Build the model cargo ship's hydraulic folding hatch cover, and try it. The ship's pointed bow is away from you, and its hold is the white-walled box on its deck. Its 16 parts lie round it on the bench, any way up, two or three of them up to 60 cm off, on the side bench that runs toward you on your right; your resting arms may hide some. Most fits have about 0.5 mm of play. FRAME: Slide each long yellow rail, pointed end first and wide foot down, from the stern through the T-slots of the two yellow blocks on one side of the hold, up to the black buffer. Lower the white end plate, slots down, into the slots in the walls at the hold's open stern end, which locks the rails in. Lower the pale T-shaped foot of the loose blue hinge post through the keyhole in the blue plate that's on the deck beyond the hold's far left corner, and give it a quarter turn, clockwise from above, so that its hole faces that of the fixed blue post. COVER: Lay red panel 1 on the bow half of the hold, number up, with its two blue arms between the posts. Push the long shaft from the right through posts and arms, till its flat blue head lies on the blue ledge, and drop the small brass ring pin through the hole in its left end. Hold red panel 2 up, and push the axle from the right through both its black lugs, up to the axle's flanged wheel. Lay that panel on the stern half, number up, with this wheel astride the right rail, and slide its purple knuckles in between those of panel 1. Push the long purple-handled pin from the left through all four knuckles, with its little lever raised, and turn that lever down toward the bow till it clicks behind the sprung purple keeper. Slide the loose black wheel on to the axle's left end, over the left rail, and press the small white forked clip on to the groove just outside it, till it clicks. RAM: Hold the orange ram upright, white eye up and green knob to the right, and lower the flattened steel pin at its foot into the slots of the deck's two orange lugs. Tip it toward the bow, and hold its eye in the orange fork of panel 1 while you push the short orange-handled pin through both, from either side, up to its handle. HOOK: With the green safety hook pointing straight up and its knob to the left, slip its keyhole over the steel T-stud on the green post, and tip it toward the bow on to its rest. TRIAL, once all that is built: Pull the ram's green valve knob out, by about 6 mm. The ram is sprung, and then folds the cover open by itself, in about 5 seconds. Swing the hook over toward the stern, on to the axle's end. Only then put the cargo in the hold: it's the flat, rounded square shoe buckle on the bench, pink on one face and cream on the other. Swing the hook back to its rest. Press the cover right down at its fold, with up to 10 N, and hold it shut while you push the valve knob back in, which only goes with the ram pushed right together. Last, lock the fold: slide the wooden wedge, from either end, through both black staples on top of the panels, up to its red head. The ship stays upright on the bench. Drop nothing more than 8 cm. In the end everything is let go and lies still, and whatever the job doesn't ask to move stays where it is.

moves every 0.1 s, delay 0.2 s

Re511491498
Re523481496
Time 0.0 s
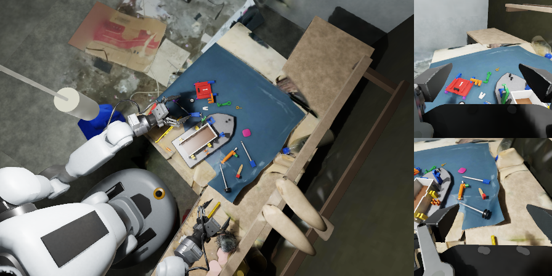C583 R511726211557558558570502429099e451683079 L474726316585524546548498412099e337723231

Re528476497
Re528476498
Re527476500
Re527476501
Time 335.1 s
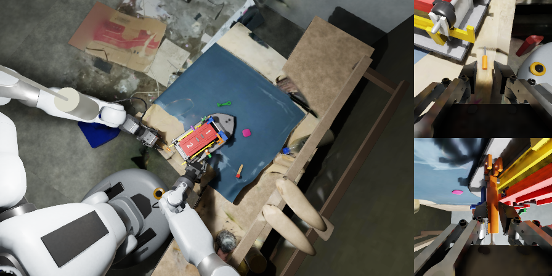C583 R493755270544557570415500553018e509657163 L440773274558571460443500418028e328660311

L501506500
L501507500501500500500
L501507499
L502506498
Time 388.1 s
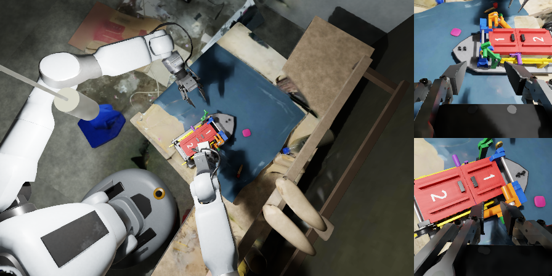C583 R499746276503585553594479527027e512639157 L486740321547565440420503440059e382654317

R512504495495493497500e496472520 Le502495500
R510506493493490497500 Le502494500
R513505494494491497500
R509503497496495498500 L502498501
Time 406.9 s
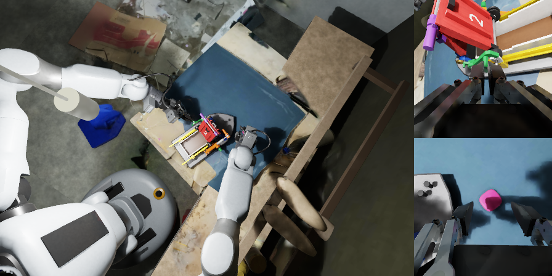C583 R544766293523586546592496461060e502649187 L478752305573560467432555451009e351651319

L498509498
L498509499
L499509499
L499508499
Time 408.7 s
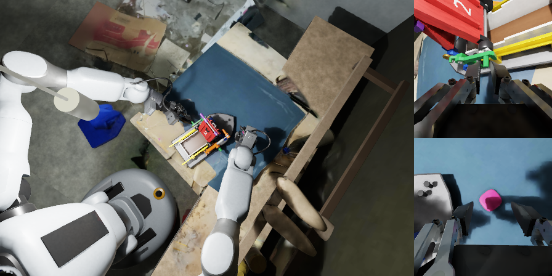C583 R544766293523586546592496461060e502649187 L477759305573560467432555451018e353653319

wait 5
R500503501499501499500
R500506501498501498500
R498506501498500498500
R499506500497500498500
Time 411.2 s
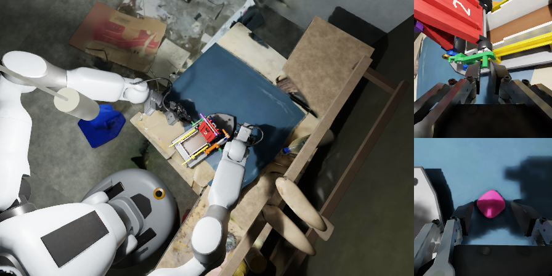C583 R546775295531586540590486460060e495659195 L477759305573560467432555451018e353653319

R499500501500500500460
R500502498500500500467
R499502497500500500481
R498502498
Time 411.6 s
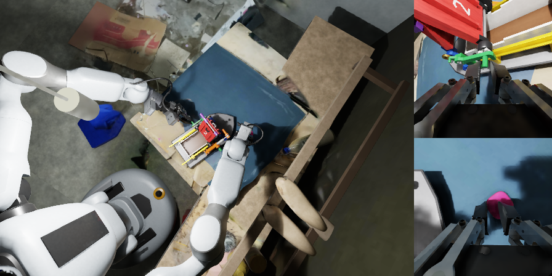C583 R547775296532586540590486459005e494659196 L477759305573560467432555451018e353653319

R498502499
R498501500
R498501499
R498501499
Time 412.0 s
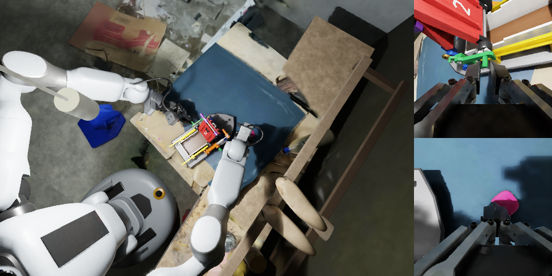C583 R546775296532586540590486459000e494659196 L477759305573560467432555451018e353653319

R498501499
R499501500
R499501500
hold
R498502499
R498502499
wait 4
R500499500
R500497500
R500497500500500500540
R501497500500500500540
R503497501500500499540
R504496501500501499532
R503496501501501500520
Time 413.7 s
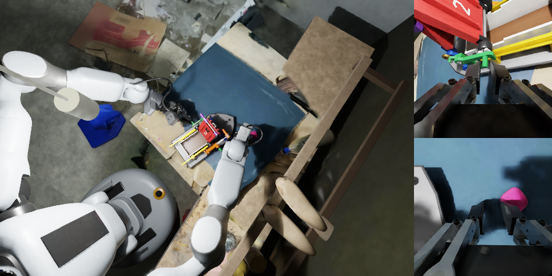C583 R546775295531586539590486460040e495659195 L477759305573560467432555451018e353653319

R502497502501500500510
R503497502
R503496502
R503496502
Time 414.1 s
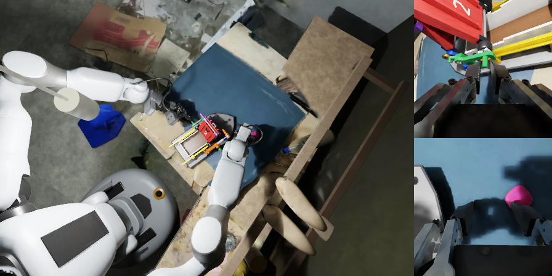C583 R546775295531587539590486459060e495658195 L477759305573560467432555451018e353653319

R503496502
R502488500502500502500
R500480497504499504500
R499475495505499505500
R494477495505498506500
R494486499503498504500
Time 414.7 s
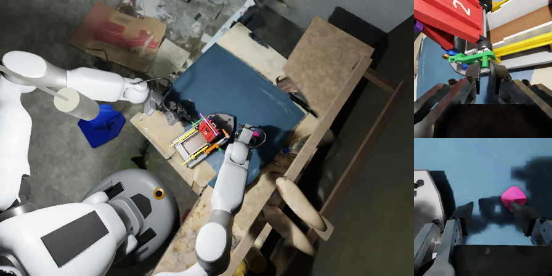C583 R546770293527586543591492459060e499654191 L477759305573560467432555451018e353653319

R498494501
R497499502
R499499502
R500498502
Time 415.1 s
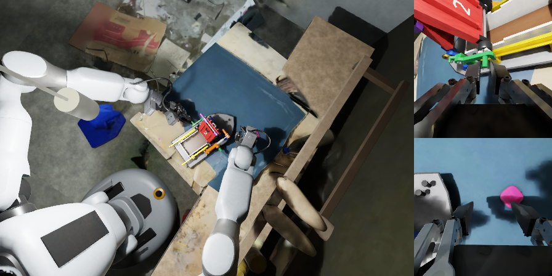C583 R544766292523586545592496461060e502651187 L477759305573560467432555451018e353653319

R500498502
R501498501
R501498501
R500498501
R501498501
R501498501
R502498501
R502498501
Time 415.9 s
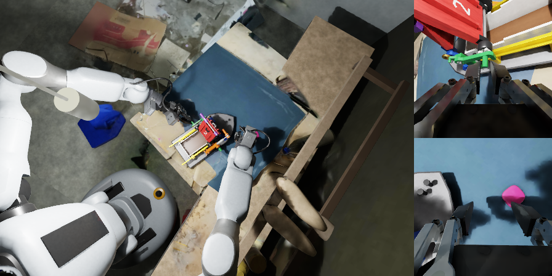C583 R544767293523586545592496461060e502651187 L477759305573560467432555451018e353653319

R502498501
R502498501
R502498501
R501498501
R501499501
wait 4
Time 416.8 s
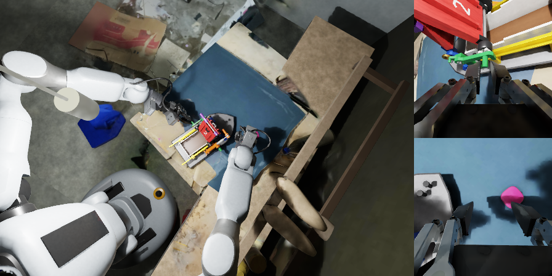C583 R544766293523586546592496461060e502650186 L477759305573560467432555451018e353653319

R499491500
R499481499
R499468498
R498461496501501500500
R498456497502509499500
R498456497502516499500
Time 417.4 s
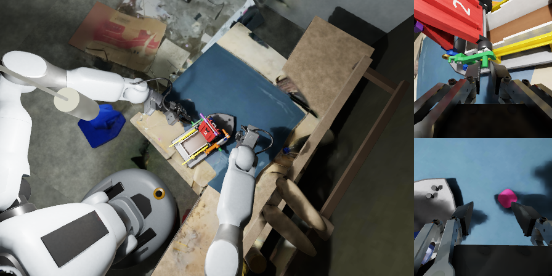C583 R545755292524586546591496460060e505644183 L477759305573560467432555451018e353653319

R497458499503517500500
R504458499504517499500e502479495
R511489499504517499500e498497505
R514519500503516498500
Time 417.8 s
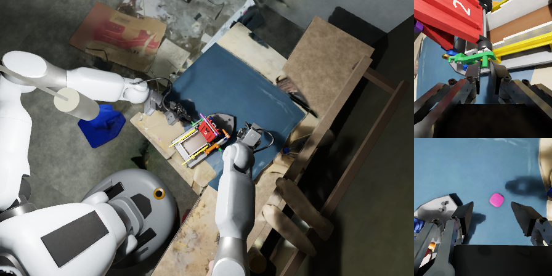C583 R547738289536584541577497437060e507638179 L477759305573560467432555451018e353653319

R507527497500511500500
R505526499501511500500
R509528502503515498500
R503530499501512499500
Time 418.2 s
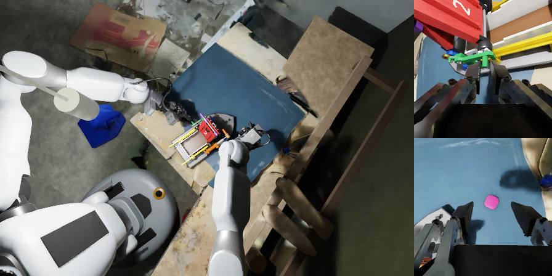C583 R551744290546581536564499423060e505642183 L477759305573560467432555451018e353653319

R502526499500509500500
R507521500501509499500e491526508
R504522499501507500500e491527506
R501520499501506501500
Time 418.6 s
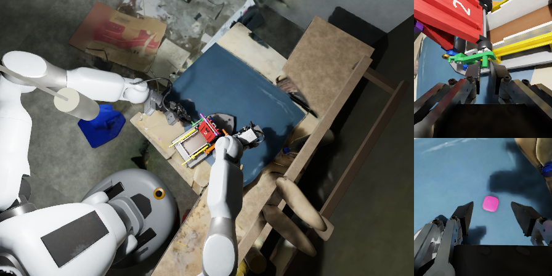C583 R553755290552580530552499414060e501651188 L477759305573560467432555451018e353653319

R503509500501504500500
R502507500
R503508499
R501510500
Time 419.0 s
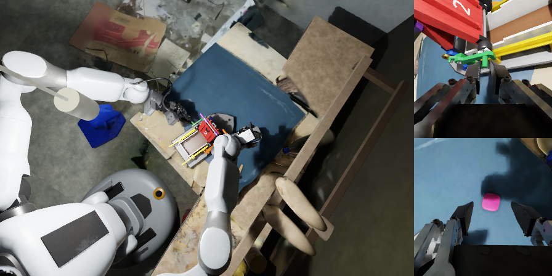C583 R553761290553580528547501412060e498658190 L477759305573560467432555451018e353653319

R501509500
R501508499
R502508499e496512499
R502507499e496512499
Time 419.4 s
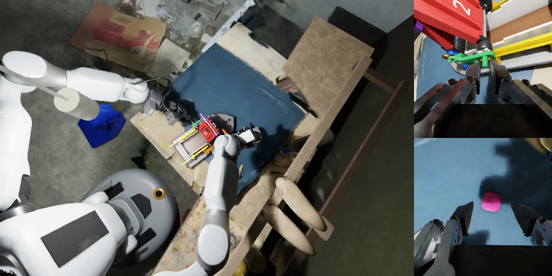C583 R553764290553580529547501412060e497660191 L477759305573560467432555451018e353653319

R499505499
hold
hold
hold
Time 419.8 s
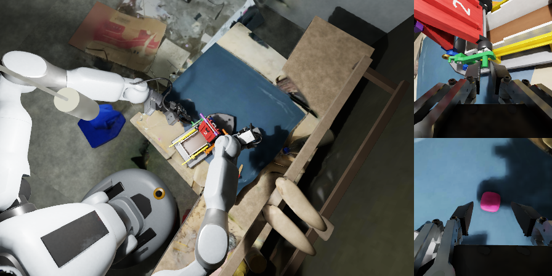C583 R554766290553580529547501412060e496663191 L477759305573560467432555451018e353653319

hold
R501503500
R501506500
R501507500
R501508500499501500500
R502508500
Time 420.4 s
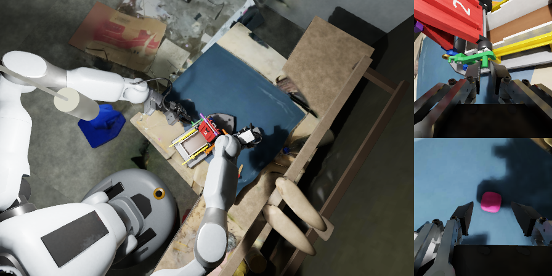C583 R554767290553580528547501412060e495664192 L477759305573560467432555451018e353653319

R501507500
R503507499
R503507500e495510500
R502507500e495511500
